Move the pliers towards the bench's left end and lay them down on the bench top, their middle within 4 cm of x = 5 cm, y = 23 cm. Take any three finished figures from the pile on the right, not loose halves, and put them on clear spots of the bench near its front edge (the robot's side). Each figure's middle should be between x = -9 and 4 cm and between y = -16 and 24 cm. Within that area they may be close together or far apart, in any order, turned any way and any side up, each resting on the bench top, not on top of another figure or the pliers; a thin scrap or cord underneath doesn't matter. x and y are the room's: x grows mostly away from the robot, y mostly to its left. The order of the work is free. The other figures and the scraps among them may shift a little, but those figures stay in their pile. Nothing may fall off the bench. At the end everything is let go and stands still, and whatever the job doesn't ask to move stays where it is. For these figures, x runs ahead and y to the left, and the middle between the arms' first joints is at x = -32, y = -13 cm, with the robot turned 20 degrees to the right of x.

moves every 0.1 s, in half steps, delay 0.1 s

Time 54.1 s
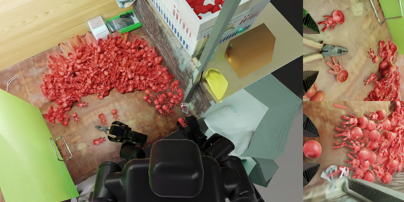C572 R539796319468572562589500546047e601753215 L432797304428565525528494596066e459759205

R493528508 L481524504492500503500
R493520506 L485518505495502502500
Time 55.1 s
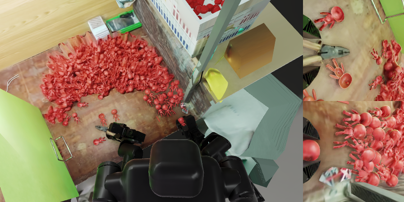C572 R538802321468572562589500546037e601754217 L429803305427564522528500596052e457760207

R497456492 L499454502514500497490
R497440497 L499440502521500495490
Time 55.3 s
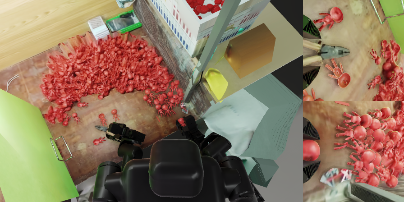C572 R537798319468572561589500546037e600754217 L429799305427564524528496596052e456760206

R498436499 L499440502522500493490e478490479
R499460504 L500464500512500496490e483494489
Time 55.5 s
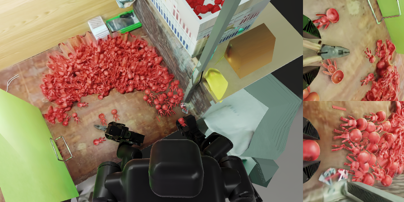C572 R537794319468572561589500546037e599755217 L429794305429564528528490595052e455759204

R500484506e502502511 L500486500
Re507500509
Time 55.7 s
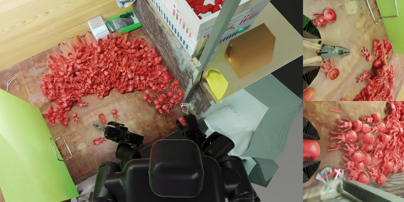C572 R537790319468572562589501546037e598755218 L429792305429564530528486595052e454758203

R505498504 L499496502
R501498503 L499496502
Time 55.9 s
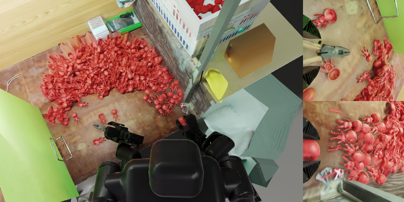C572 R537790319468572562589500546037e598755218 L429792305429564530528486595052e454758203

hold
hold
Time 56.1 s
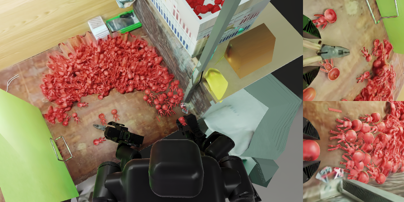C572 R537790319468572562589500546037e598755218 L429791305429564530528486595052e454758203

hold
R473498498500492500490 L486500510493500502490
R446498496500482500490 L470500516485498501490
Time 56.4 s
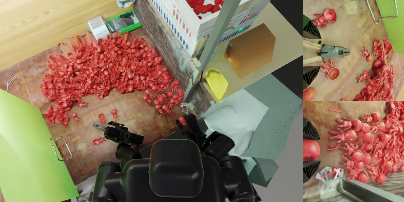C572 R536790319468572562588500547037e598756219 L429792305429564530528488595052e454759204

R410500494500472500490 L446498512482504502490
R390500492500466500490 L432500500483510500490
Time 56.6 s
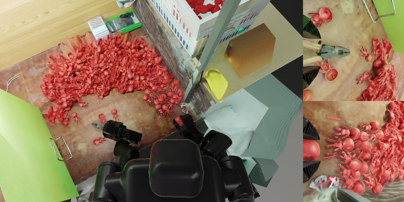C572 R530790319463572559585500553037e598757224 L426792307429566526530494595052e455760206

R375498491500460500490 L417498481486516503490
R371496491500460500490e474516612 L414498472490520505490
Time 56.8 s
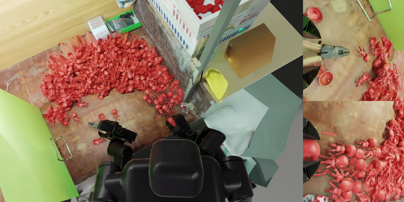C572 R518790318456572554577500563037e596759232 L419792307431567526535499594052e451759206

R371496491500460500490 L419500459492524505490
R375498495501460498490 L425500454495526507490
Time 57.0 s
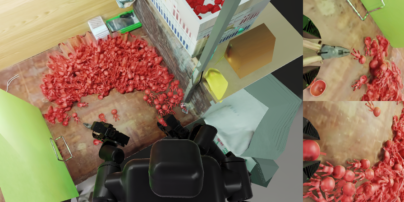C572 R505790317448572547567501574037e593761243 L411792304433568530542502591052e443756201

R381498493501462498490 L436500450498526506490
R388498491500466500490 L442502450498526506490
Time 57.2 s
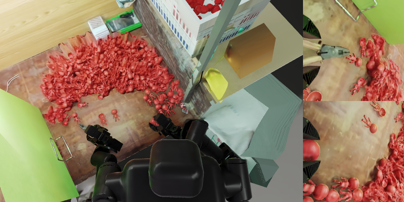C572 R492789316442572539557500582037e589761254 L404792300435567537551503586052e436749193

R398500491500468500490 L448504452500522506490
R406500494503470499490e465472592 L451506454500520504490
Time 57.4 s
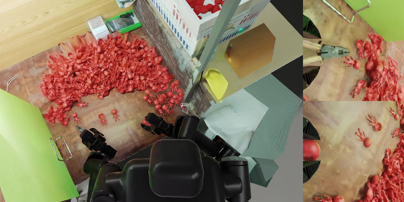C572 R481789315438572532546501589037e584760263 L399792296438565543559504580052e432741186

R420508497503482499490e465476570 L460514459500516504490e473426453
R431518501501490498490 L465520463500512504490e478442468
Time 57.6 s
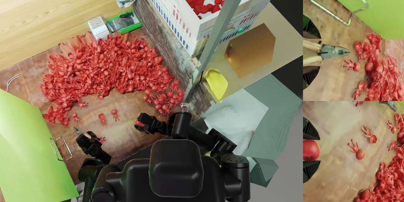C572 R471789314435571526538500593037e580757271 L395793293440564548565503576052e429734180

R450536496 L478530472499510502490
R468544499 L482532480497506501490
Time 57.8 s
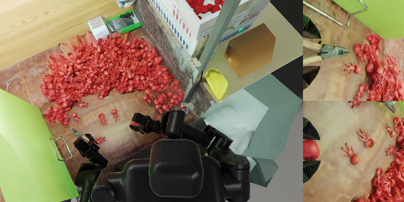C572 R464791314434571525535500594037e577756275 L393795290442563552568503573052e427729177

R487548495 L489530489
R493542495 L494528493
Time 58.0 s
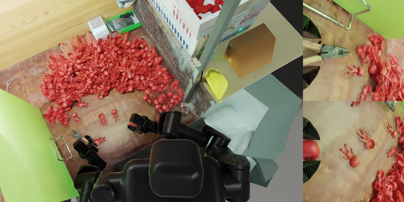C572 R462795314434571524535500594037e575756275 L391798289443563552570504571052e427728177

R501534498e512494509 L499522497
R505528498e512494509 L496516499
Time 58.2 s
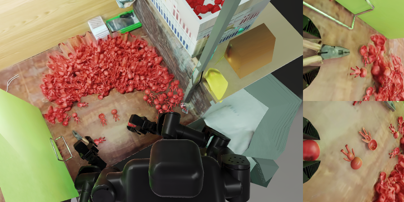C572 R461799314434571524535500594037e576756275 L391800289443563552570505571052e427728177

R505514504501500498514 L496510499502500501516
R503510499501500498513 L496504499502500501516
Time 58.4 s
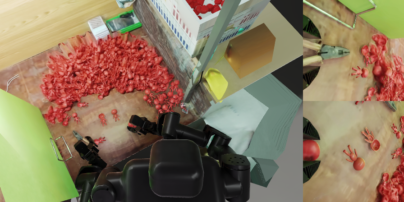C572 R461800314434571524535500594037e577756276 L391801289443563552570505571052e427729177

R504508500501500498511 L499504497500498500514
R503504499500500500505 L500506496498498499506
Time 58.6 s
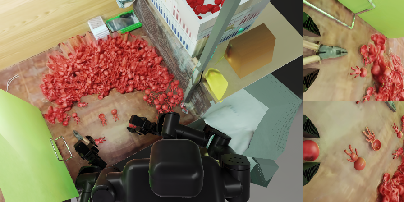C572 R461801314435572524535500594046e577756276 L391801289443562553570504571062e427729177

L500506496
L498506493
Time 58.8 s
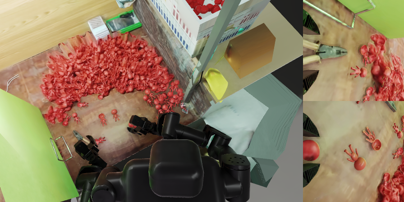C572 R461801314435572524535500594048e577756276 L391801289442562553570504571066e427729177

L498504495
L500502496
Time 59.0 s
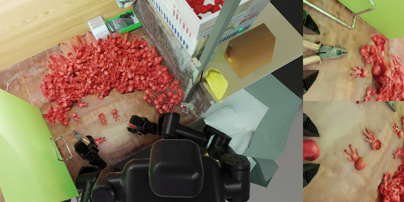C572 R461801314435572524535500594049e577756276 L391802289442563553570504571066e427729177

hold
hold
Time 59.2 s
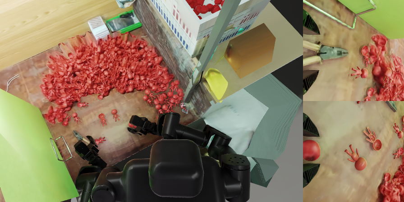C572 R461801314435572524535500594049e577756276 L391802288442563552570505571066e427729177

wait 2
R500476500 L500478500
R500454500 L500456500
R510434530505518498500 L511436498500494500500
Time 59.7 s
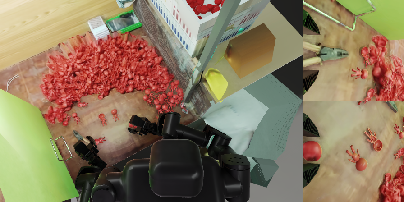C572 R462798313435572523534500594049e576756275 L391798288442563552569505572066e427728176

R526430555510534495500 L522428493500488500500
R542456574510540495500e471510480 L527438495501488498500
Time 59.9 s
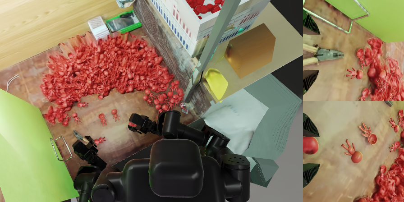C572 R465791319441573534545495589049e572757274 L393791287440564548566505575066e428726175

R556486590509542493500e486504492 L523454496501488498500
R563502603510544491500 L513476499501494498500
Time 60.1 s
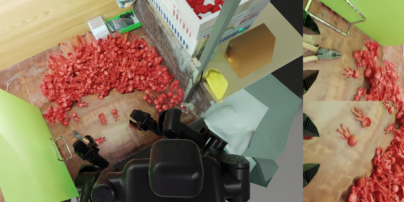C572 R469789325446573543555492583049e570758272 L394788286439564546563505577066e428726175

R559500597509544493500 L507490505e486494503
R555502585509540493500 L503498503e481492504
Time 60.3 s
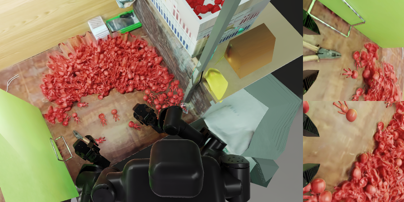C572 R475789336456572554567487573049e568758271 L395786286438564545562505578066e429726175

R548502576507536494500e486496508
R536502557506526496500e495492518
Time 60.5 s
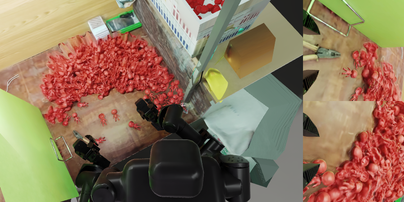C572 R481790344466571561576483562049e566758270 L396785286438564545562504578066e427725175

R529500547506520496500
R516500525503510497500
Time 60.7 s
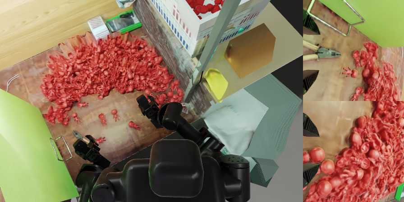C572 R484790350473571565581480555049e566758272 L396785286438564545562504578066e427725175

R503498508e501496509
R499496502
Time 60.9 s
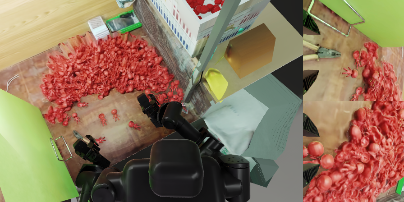C572 R486790351475570567582479553049e565758272 L396785286438564545562504578066e427725175

R501498503
hold
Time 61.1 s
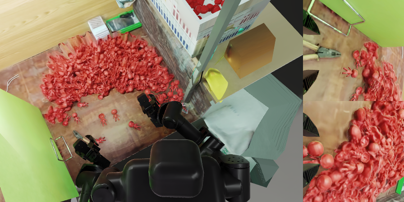C572 R486790352475570567582479553049e566757273 L396785286438564545562504578066e427725175

hold
R497514507501506496500
R494530515505510491500
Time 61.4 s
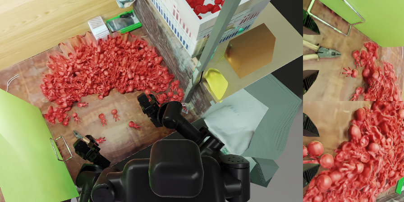C572 R486790352476570567583478552049e565757273 L396785286438564545562504578066e427725175

R491538512506510490500
R493538512504510491500e490490520
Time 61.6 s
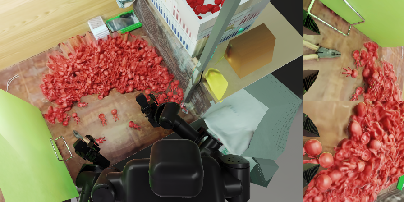C572 R485794354481569570584475548049e563757273 L396785286438564545562504578066e427725175

R495532513502506494500e501486526
R501526515
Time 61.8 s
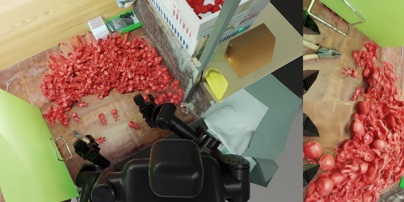C572 R484797355485569571585472545049e562756274 L396785286438564545562504578066e427725175

R501520509
R499514508
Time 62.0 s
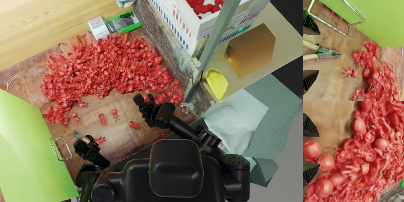C572 R484800356486569571585471544049e563756276 L396785286438564545562504578066e427725175

R500508504500500500460e508490518
R499502502500500500460e509492516
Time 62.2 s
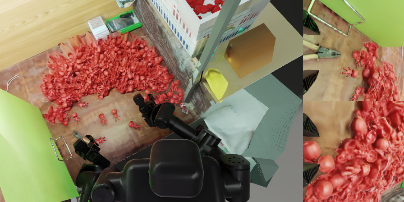C572 R484801357486569571585472545040e563755277 L396785286438564545562504578066e427725175

R503498503501500498461
R500500500501500498464
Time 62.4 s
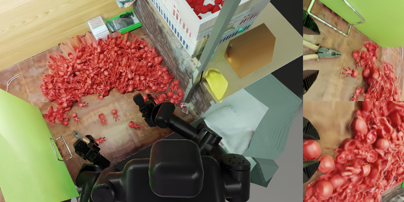C572 R484801357486569571585471545037e564754278 L396785286438564545562504578066e427725175

R500500500500500500464
R500498500500500500464
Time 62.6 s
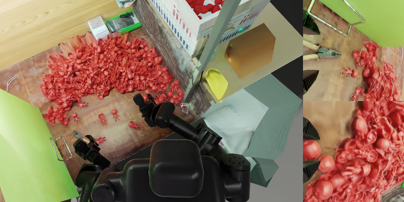C572 R484801357486569571585471545037e564754278 L396785286438564545562504578066e427725175

R499476497
R500454496
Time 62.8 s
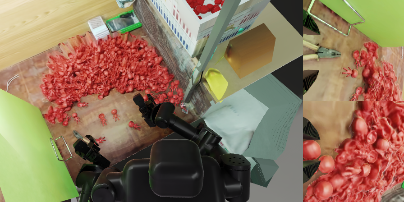C572 R485800356487569571584470545037e563754278 L396785286438564545562504578066e427725175

R493440495
R495440496e498488521
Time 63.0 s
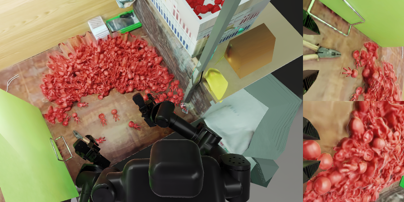C572 R484795356487569571584470545037e563754279 L396785286438564545562504578066e427725175

R496462499e503488520
R502486505
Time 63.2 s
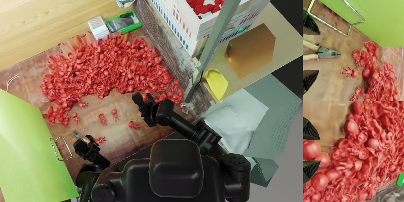C572 R484789356486569571585471544037e563753280 L396785286438564545562504578066e427725175

hold
hold
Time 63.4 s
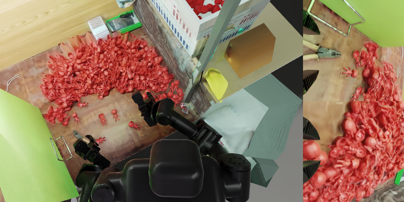C572 R484789356486569571585471544037e563753280 L396785286438564545562504578066e427725175

hold
R495500474498504506490
R491498450496506511490
R485500421491506518490
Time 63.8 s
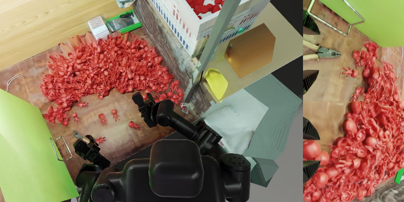C572 R483789353486569571586473543037e563754278 L396785286438564545562504578066e427725175

R486498409490508522490e519528445
R487500405490510522490e521526444
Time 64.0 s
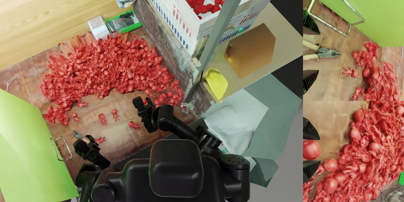C572 R481789342482570569590483541037e565758272 L396785286438564545562504578066e427725175

R487500411490508520490
R486510420491506518490
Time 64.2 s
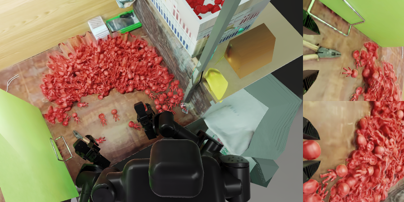C572 R481788336480571568592489539037e566760267 L396785286438564545562504578066e427725175

R490520432492506516490
R493534450494504510490
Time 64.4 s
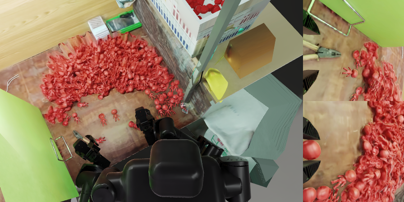C572 R479789328477571566593495536037e567762262 L396785286438564545562504578066e427725175

R496542466495502507490
R500544483
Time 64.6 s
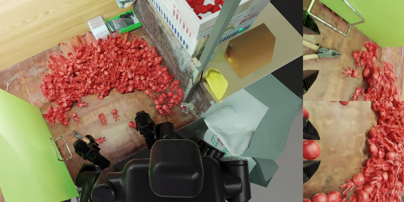C572 R479793324476572565594500535037e569763258 L396785286438564545562504578066e427725175

R501540492e517498506
R501530498e514496514
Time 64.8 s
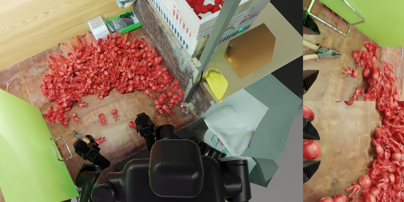C572 R479797323475572565594501535037e571763257 L396785286438564545562504578066e427725175

R500522500
R500512500501500498514
